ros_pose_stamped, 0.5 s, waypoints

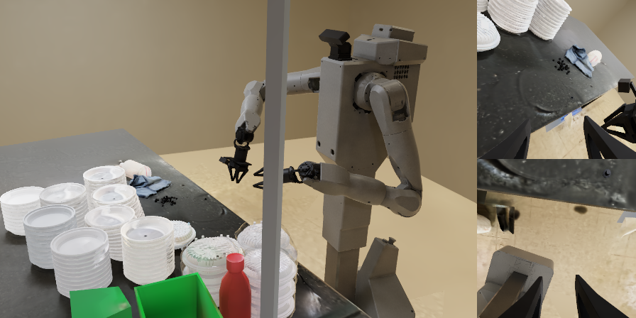R 511 -144 89, 25 8 -97, 34 -94 0, 30. L 514 121 192, 78 -57 -26, -36 -75 56, 50. Base. Camera 1145 1700 902, -31 -89 -34, -94 33 0
right_pose: {position: {x: 0.5106, y: -0.1438, z: 0.0887}, orientation: {x: -0.977, y: -0.169, z: -0.130, w: 0.021}}
right_gripper: {position: 0.0300}
left_pose: {position: {x: 0.5144, y: 0.1206, z: 0.1917}, orientation: {x: 0.794, y: -0.007, z: 0.494, w: 0.354}}
left_gripper: {position: 0.0497}
base: {forward: 0.0000, left: 0.0000, turn_left: 0.000}

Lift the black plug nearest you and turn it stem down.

right_pose: {position: {x: 0.5106, y: -0.1437, z: 0.0889}, orientation: {x: -0.977, y: -0.169, z: -0.130, w: 0.021}}
right_gripper: {position: 0.0305}
left_pose: {position: {x: 0.5143, y: 0.1206, z: 0.1916}, orientation: {x: 0.794, y: -0.007, z: 0.493, w: 0.355}}
left_gripper: {position: 0.0496}
base: {forward: 0.0239, left: -0.0045, turn_left: 0.000}
